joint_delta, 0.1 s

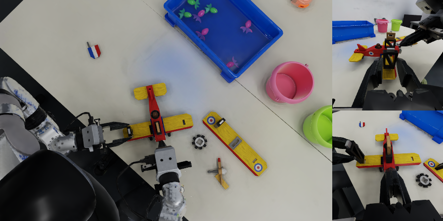R joints 5 -36 17 -45 14 46 23, 197 -53 78, 48 66 -58, 80 -60 -2, 0. L joints -30 57 -104 -20 -17 -32 59, 159 39 84, 78 -60 -19, -60 -80 3, 27. Camera 192 -68 905, 10 8 -99, 65 -76 0

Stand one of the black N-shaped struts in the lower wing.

L503491502514506495502473
